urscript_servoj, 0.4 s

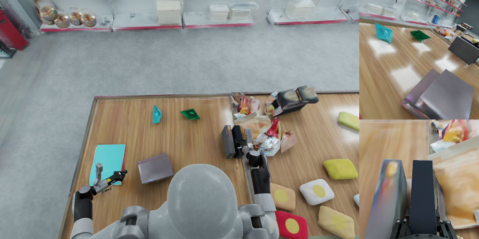R joints -2 32 4 -92 32 41 1, 510 -391 126, 76 0 -64, 0 -100 0, 39. L joints 28 54 -9 -70 -50 -1 -66, 309 401 122, 58 -70 -41, -59 -71 38, 0. Camera 4 49 1332, 50 -1 -87, -3 -100 0
servoj([-0.0371, 0.5665, 0.0720, -1.6105, 0.5512, 0.7180, 0.0194]) # right
rq_move(111) # right
servoj([0.4947, 0.9380, -0.1517, -1.2250, -0.8757, -0.0155, -1.1513]) # left
rq_move(255) # left

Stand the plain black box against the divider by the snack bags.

servoj([-0.0330, 0.5751, 0.0699, -1.5825, 0.5476, 0.6958, 0.0340]) # right
rq_move(65) # right
servoj([0.4985, 0.9595, -0.1260, -1.2231, -0.8955, -0.0247, -1.1388]) # left
